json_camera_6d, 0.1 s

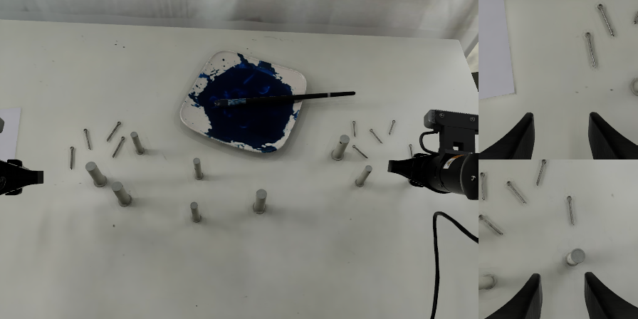R 332 20 712, 7 0 100, 99 14 -7, 32. L -385 27 672, -2 1 100, 100 0 2, 39. Camera 716, 2 -49 -87
{"right": {"position": [0.332, 0.020, 0.712], "rotation": [0.136, -0.991, -0.013, 0.988, 0.137, -0.069], "gripper": 0.032}, "left": {"position": [-0.385, 0.027, 0.672], "rotation": [-0.001, -1.000, 0.010, 1.000, -0.001, 0.019], "gripper": 0.039}}

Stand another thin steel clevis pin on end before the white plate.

{"right": {"position": [0.344, 0.015, 0.720], "rotation": [0.167, -0.986, -0.013, 0.982, 0.168, -0.086], "gripper": 0.033}, "left": {"position": [-0.385, 0.027, 0.672], "rotation": [-0.002, -1.000, 0.011, 1.000, -0.001, 0.019], "gripper": 0.040}}
